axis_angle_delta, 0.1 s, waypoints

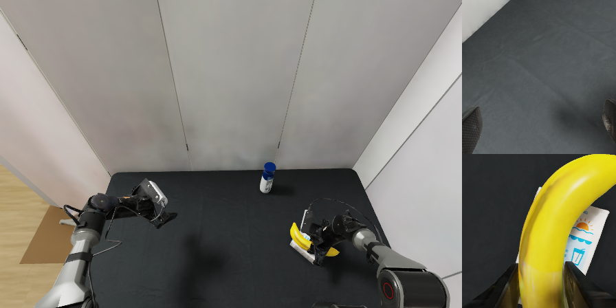R 229 -284 65, 8 18 -98, 90 -43 -1, 32. L 319 228 243, 42 -55 -72, -78 -62 2, 100. Camera -63 28 948, 64 -3 -76, -3 -100 1

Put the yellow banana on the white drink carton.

right position: -0.2 0.0 -0.3; rotation: -0.13 0.73 -0.67 0.5; gripper: 2.7
left position: 0.0 0.0 0.0; rotation: -0.22 0.11 0.97 0.6; gripper: 10.0
